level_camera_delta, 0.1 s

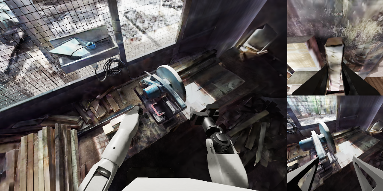R 305 589 292, 0 35 94, 100 1 0, 89. L -80 898 302, -13 99 -8, 45 -1 -89, 31. Base. Camera 949, -1 84 54, 100 1 0

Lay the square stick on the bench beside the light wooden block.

L499505503501499501469 B500500500
